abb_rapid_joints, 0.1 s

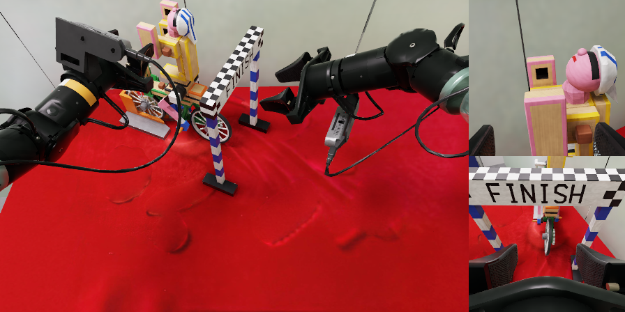R joints 14 104 -80 58 48 95, 423 -66 248, 35 74 -57, 90 -43 0, 67. L joints -8 90 -54 29 -29 -17, 466 182 326, 91 -39 -16, -41 -90 -11, 61. Camera 13 -3 693, 52 3 -85, -1 -100 -4
T_ROB_R: MoveAbsJ [14.4,103.9,-80.4,57.5,48.1,95.2], vmax, fine, tool0;
T_ROB_R: g_MoveTo 66.8;
T_ROB_L: MoveAbsJ [-8.2,90.1,-54.3,29.5,-29.5,-16.9], vmax, fine, tool0;
T_ROB_L: g_MoveTo 61.5;

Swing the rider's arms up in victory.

T_ROB_R: g_MoveTo 67.5;
T_ROB_L: MoveAbsJ [-6.7,85.3,-48.8,32.7,-30.8,-21.1], vmax, fine, tool0;
T_ROB_L: g_MoveTo 62.4;
